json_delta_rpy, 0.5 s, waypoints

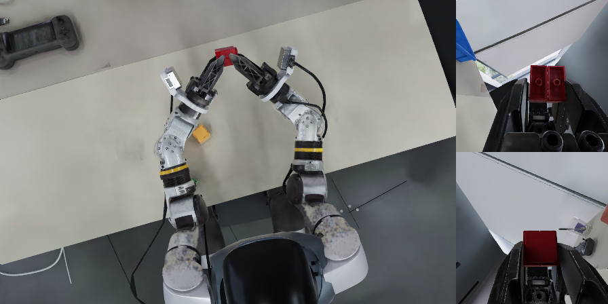R 419 -29 203, 65 67 37, 50 0 -87, 32. L 422 -3 204, 64 -67 38, -49 2 87, 32. Camera 158 26 960, 10 -1 -99, -20 -98 -1

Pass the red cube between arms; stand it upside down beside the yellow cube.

{"right": {"position": {"x": 0.3, "y": -0.2, "z": -1.1}, "rotation": {"roll": -0.1, "pitch": 0.5, "yaw": -0.1}, "grip": 0.77}, "left": {"position": {"x": 0.1, "y": 0.1, "z": -1.1}, "rotation": {"roll": 0.6, "pitch": 0.0, "yaw": 0.0}, "grip": 0.00}}
